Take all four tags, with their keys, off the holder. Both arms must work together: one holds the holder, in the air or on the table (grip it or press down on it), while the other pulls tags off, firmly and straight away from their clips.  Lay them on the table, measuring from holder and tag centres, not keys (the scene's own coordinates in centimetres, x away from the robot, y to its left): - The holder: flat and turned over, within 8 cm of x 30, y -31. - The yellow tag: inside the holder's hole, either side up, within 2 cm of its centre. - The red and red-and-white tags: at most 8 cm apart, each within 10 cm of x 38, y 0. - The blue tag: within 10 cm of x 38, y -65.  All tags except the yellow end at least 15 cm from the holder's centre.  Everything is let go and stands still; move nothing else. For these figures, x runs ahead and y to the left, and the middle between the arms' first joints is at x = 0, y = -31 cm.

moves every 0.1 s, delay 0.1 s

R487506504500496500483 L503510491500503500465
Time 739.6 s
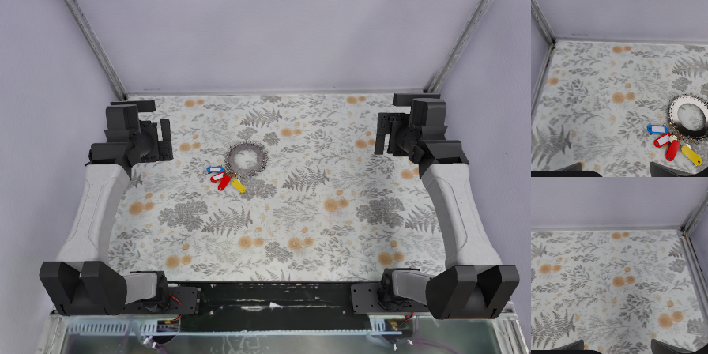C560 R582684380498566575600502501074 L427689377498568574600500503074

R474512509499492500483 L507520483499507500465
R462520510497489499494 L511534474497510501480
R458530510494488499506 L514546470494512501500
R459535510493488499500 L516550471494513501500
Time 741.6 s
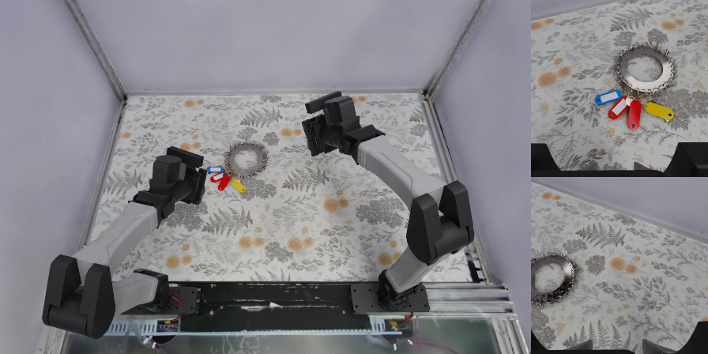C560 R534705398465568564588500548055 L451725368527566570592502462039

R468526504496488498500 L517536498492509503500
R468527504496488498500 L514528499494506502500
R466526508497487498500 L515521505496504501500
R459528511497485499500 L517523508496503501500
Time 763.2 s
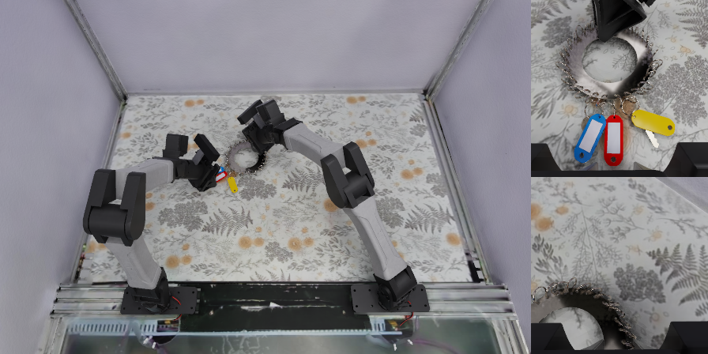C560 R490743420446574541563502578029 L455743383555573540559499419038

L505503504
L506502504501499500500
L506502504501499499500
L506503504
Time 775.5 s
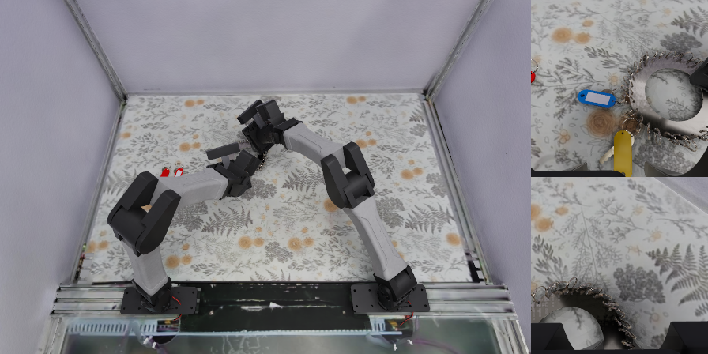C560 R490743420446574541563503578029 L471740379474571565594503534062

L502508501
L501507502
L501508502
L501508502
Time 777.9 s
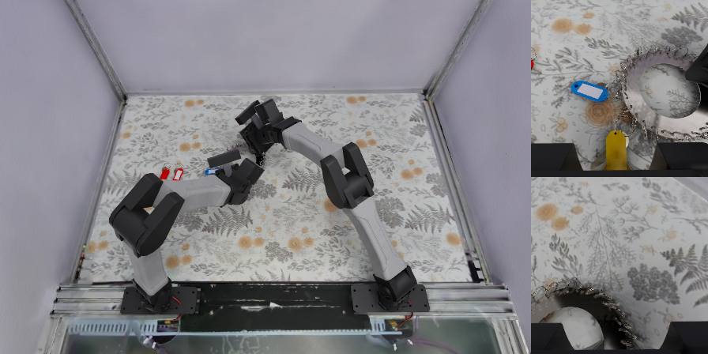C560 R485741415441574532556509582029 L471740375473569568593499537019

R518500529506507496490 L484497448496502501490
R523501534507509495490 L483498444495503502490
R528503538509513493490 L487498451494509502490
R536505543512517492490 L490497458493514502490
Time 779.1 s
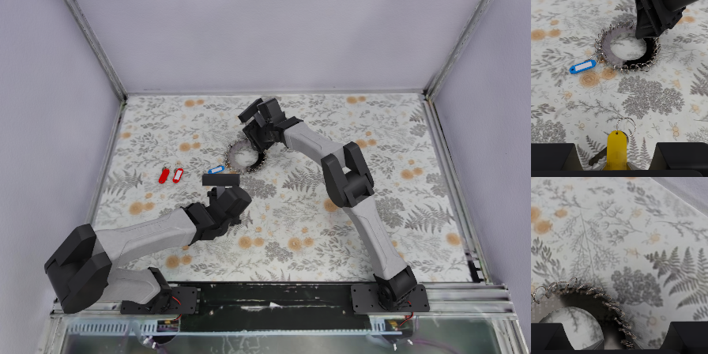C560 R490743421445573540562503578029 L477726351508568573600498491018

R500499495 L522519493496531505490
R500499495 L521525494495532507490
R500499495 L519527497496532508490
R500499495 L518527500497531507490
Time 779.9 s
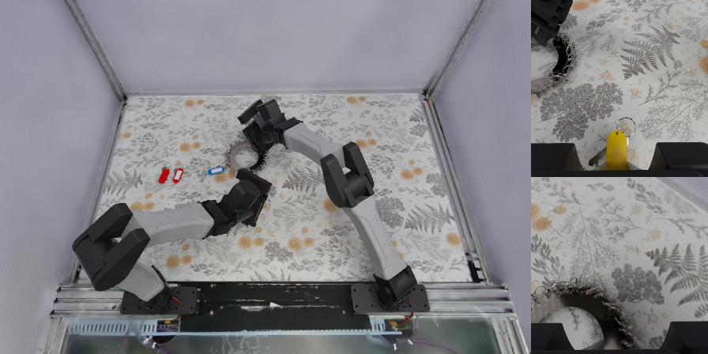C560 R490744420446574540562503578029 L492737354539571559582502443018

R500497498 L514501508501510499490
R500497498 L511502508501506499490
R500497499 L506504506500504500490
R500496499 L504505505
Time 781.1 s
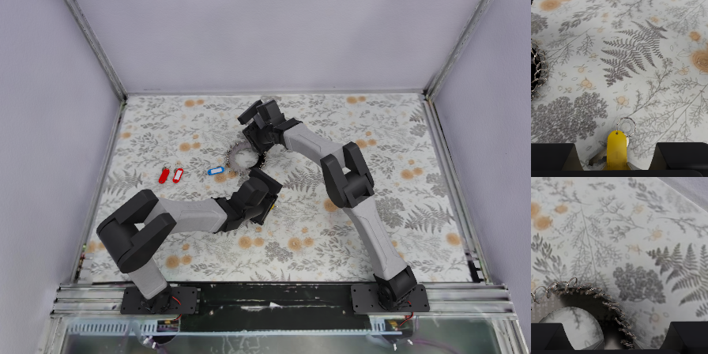C560 R490744420446574540562503578029 L498742357544570556578501438018

R500497500 L499498503
R499497500 L499498503
R499497500 L499498503
R500497501 L499498503
R500497501 L499498502
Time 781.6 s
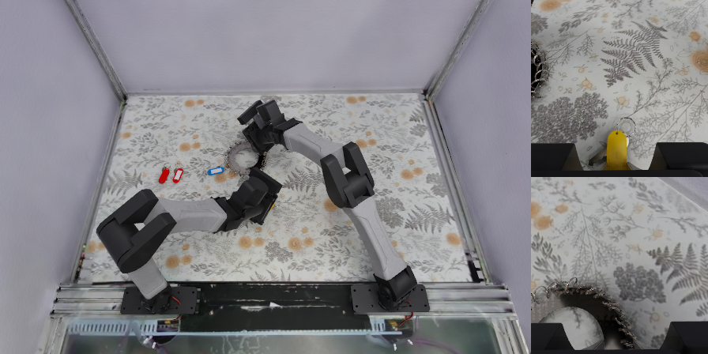C560 R490744420446574540562503578029 L498742358544570556578501437018

R500497500 L500498501
R500497501
R500497501
R499497501 L500498500
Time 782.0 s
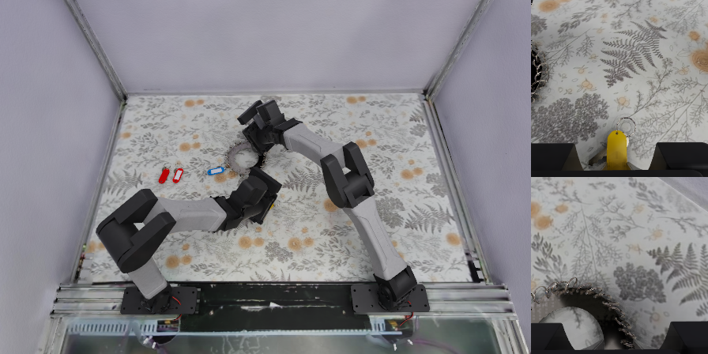C560 R490744420446574540562503578029 L498742358545570555577501436018

R499497501 L500498500
R499497501
R499497501
R500497501
R500497501
R499497501
R499497501 L500498500500500500521
R500497501 L500498500500500500521
R500497501 L500498500500500500519
R500497501
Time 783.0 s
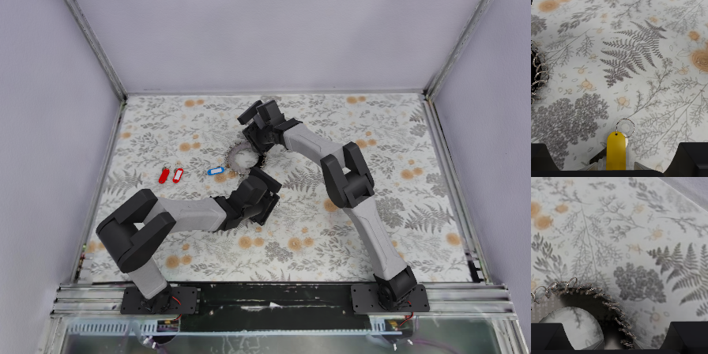C560 R490744420446574540562503578029 L498742358545570555577501436039

R500497501
R500497501
R500497501
R499497501
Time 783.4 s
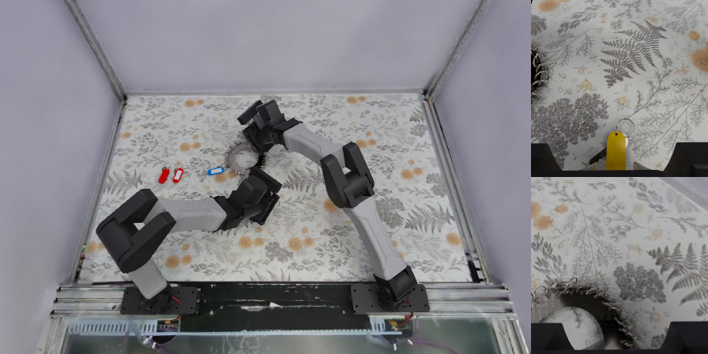C560 R490744420446574540562503578029 L498742358544571555577501436037

R499497501 L501487501
R500497501 L501476501
R499497501 L503460502
R499497501 L505450504503500497500
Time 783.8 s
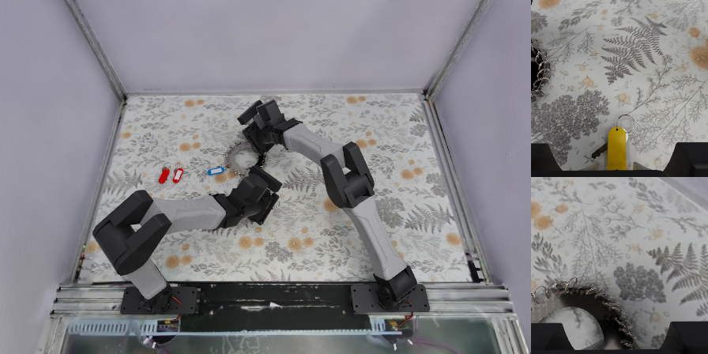C560 R490744420446574540562503578029 L497737357543573554577502436037

R499497501 L501450506503504497511
R499497501 L497455507502508497511
R499497501 L485468513501512498500
R500497501 L477478517501515499500
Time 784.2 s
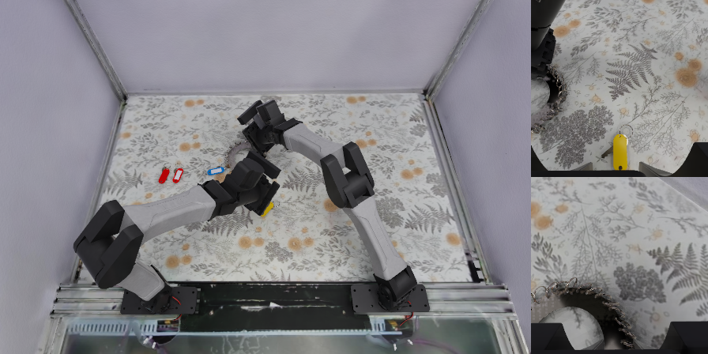C560 R490744420446574540562503578029 L495721360547571553574501433048

R500497501 L475486517501516500500
R500497501 L475494516501518500500
R499497501 L476500517501520499500
R499497501 L476503517501520499500
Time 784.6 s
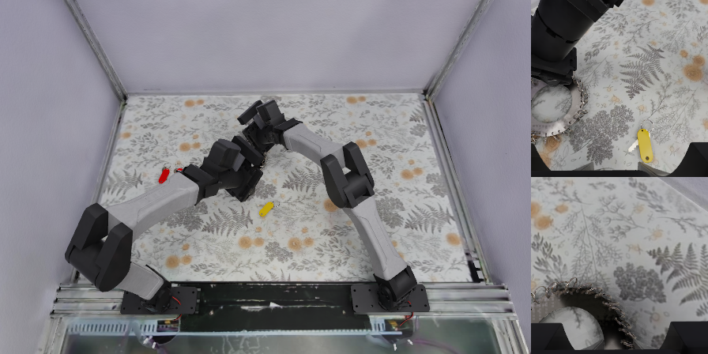C560 R490744420446574540562503578029 L483719367552571547567500425048

R500497501 L476509518501521500500
R500497501 L477517519500521500500
R499497501 L478523518499520500500
R500497501 L478525518499520500500
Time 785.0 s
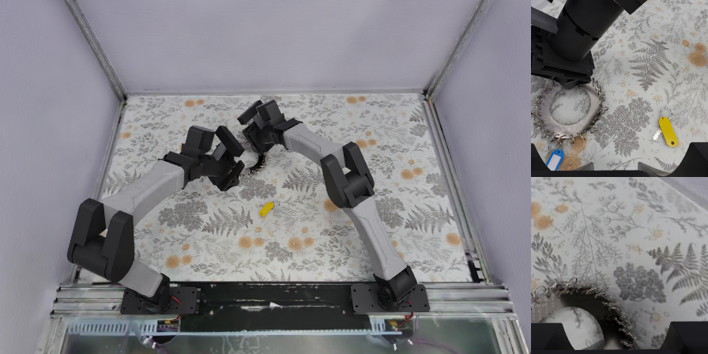C560 R490744420446574540562503578029 L472720375559571539555500416048

R499497501 L479524519500521500500
R499497501 L480523521501520500500
R499497501 L481525522502519499500
R499497501 L483525521502518499500
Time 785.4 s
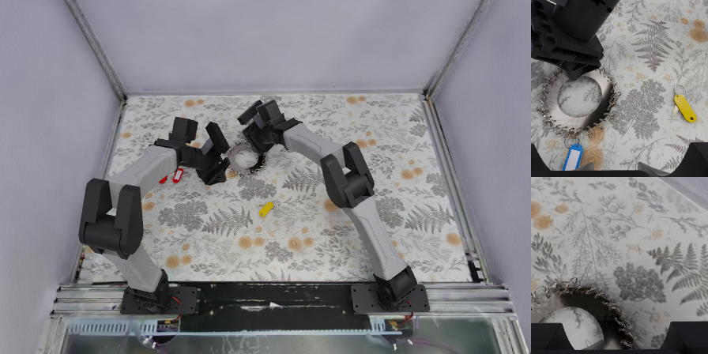C560 R490744420446574540562503578029 L463726381564572528541499409048

R499497501 L485525518502516499500
R499497501 L489522515502514499500
R499497501 L494517509501511500500
R499497501 L496516508501507500500
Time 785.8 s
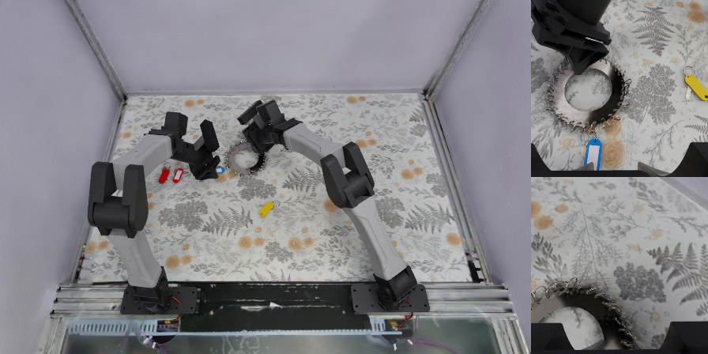C560 R490744420447574540562503578029 L458731387567571520529500404048

R499497501 L496516508500504500500
R499497501 L495518507
R499497501 L494519505
R499497501 L495519504497501500500
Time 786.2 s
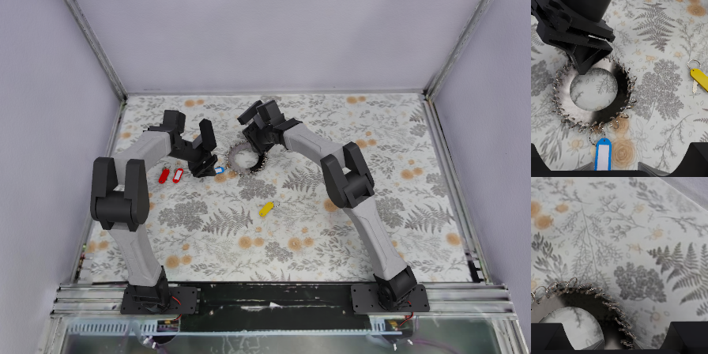C560 R490744419447574540562503578029 L456732390568571520526502404048

R500498501 L496518504497501500500
R500498501 L496518503497501500500
L496517502497501500500
L497516500497501500500
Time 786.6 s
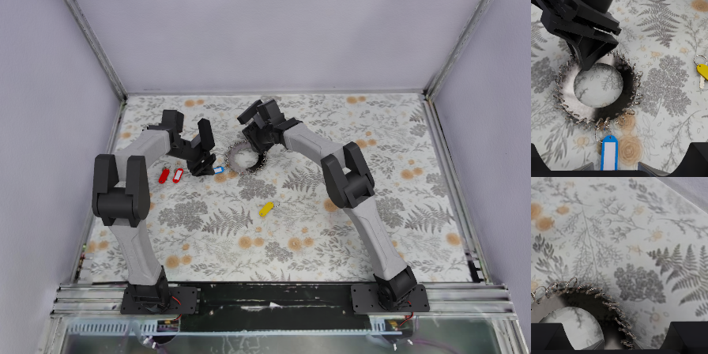C560 R490743420446574541562502578029 L455734392568570520526503403048

L499514499497501500500
L500514498496500500500
L500513497496500500500
L500514497496500500500
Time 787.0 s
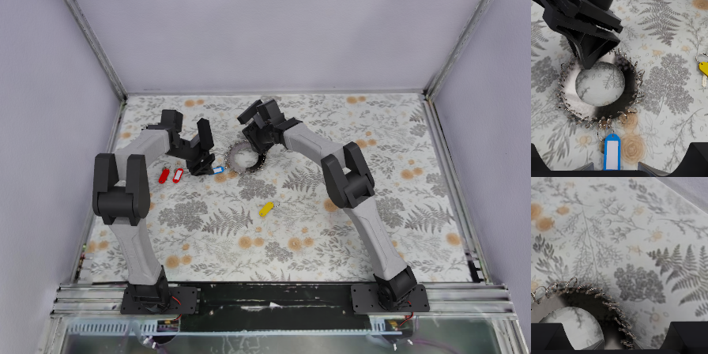C560 R490743420446574541562502578029 L454734392568570520525503403048

L500514497496500500500
L500514497496500500500
L500514497496500500500
L500514497496500500500
L500512497496500500500
L500506498
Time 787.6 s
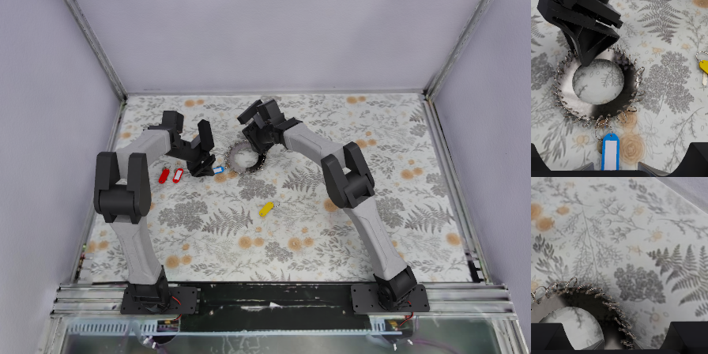C560 R490743420446574541562502578029 L454737391568571518525500403048

L500502499
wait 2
L499505502
L498509504501500499500
L498510505
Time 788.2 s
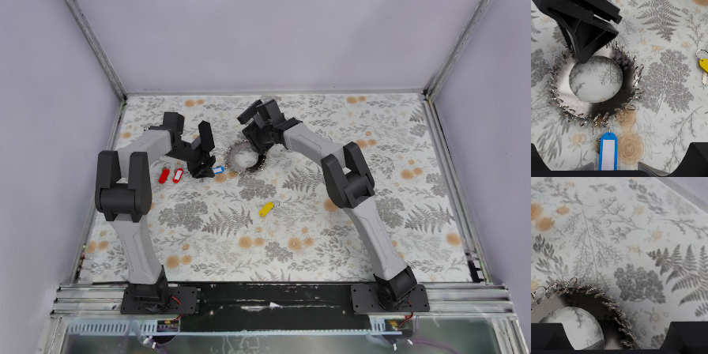C560 R490743420446574541562502578029 L454738392569571518525499403048

L498511504
L500510502
L501510502
L501510502
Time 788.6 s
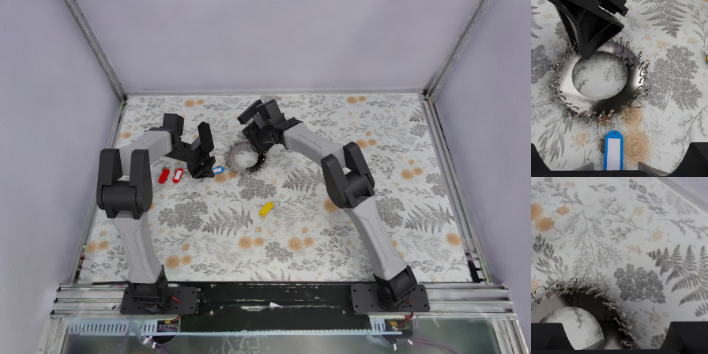C560 R490743420446574541562502578029 L454741393569570518525500403048

L501509502500500499500
L500508501
L500506500
L500505500
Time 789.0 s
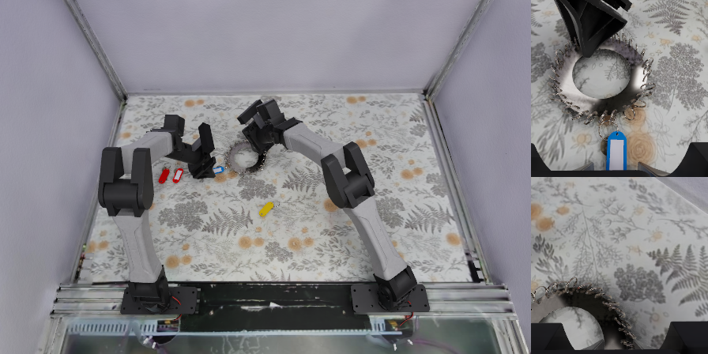C560 R490743420446574541562502578029 L454743394569570518525500403048

L500504499
L500504499
L500503499
L500503499
L500503499
L500503499
L500503499
L500503499
L500503498
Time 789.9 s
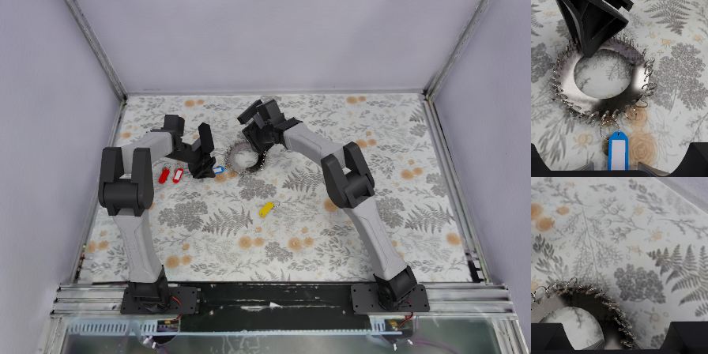C560 R490743420446574541562502578029 L454743394569569519525501403048

L500503498
L500503498
L500503498
L499504496499500500481
L498505494499500500481
L498505494499500500465
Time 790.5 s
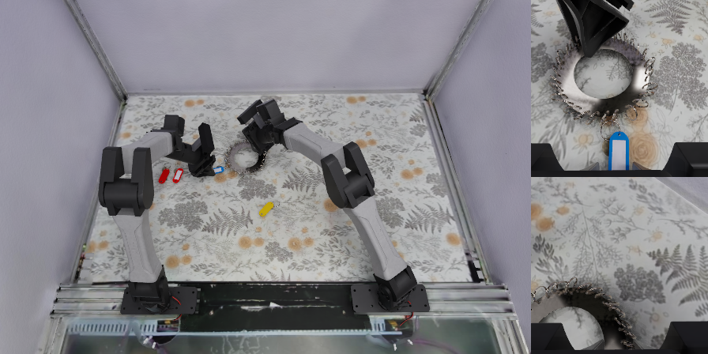C560 R490743420446574541562502578029 L454743395570569519525501403023

L499505493498500500477
L500505491498500500482
L500505491498500500482
L500505491498500500482
R503500502 L494503489
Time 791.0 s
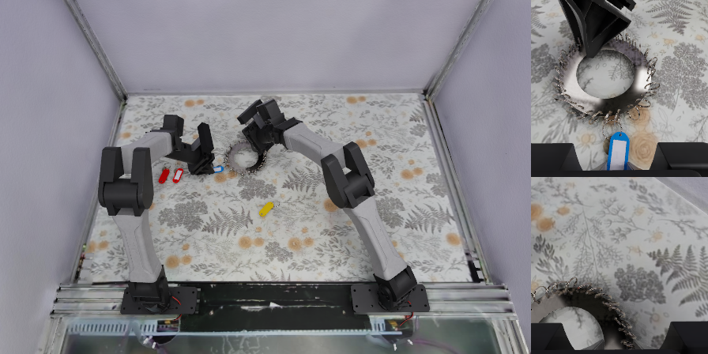C560 R490743420446574540562502578029 L454743395570569520526502403019

R506499503 L488501486
R514496507 L480498483
R522494510 L472495481498500502490
R537491517 L466492481499499504490
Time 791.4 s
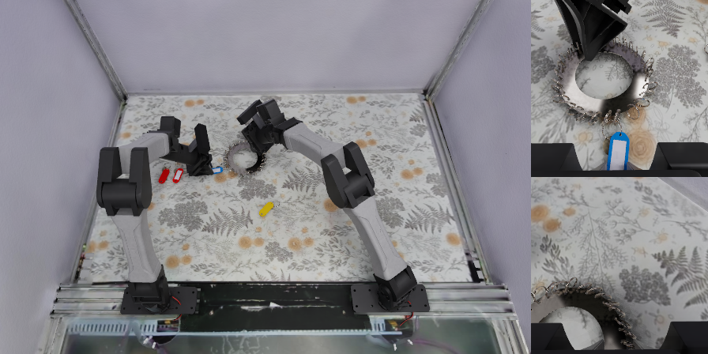C560 R488742418442573536559506581029 L453742392574565517523499403019

R553488527502504497490 L461490483500498506490
R560488532503507495490 L461493488501497508490
R574487541505509493490 L459494491501496511490
R573492543507510491490 L458500493500494514490
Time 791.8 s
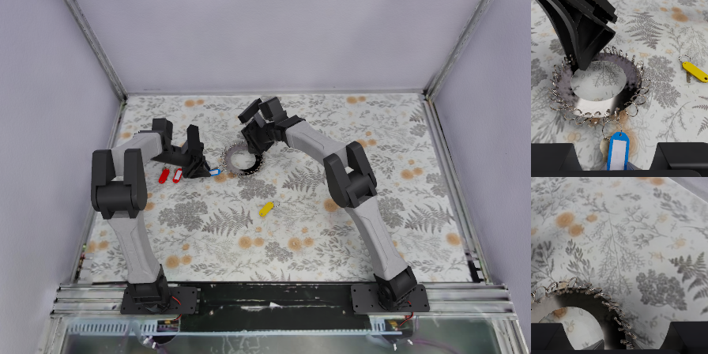C560 R491739417438572531555512583029 L449739388577562515521496402019

R571490542506509492490 L466494496501496511490
R546487524504504495490 L484485496503500507490
R526479510502501498490 L497469497504500504490
R525475507500503499490 L503455501506499503490
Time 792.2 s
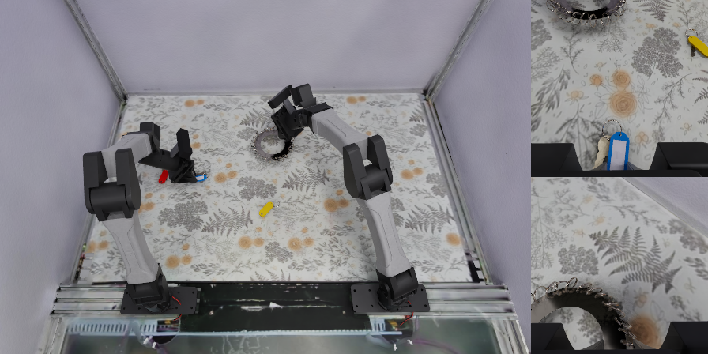C560 R514739430448575540565504576029 L440740385572568515526494404019

R534472504500506500490 L515451502506498502490
R542470504501509500490 L525453504506497501490
R547473498499510500490 L534457503505497501490
R545485486496511499490 L539464500503496500490
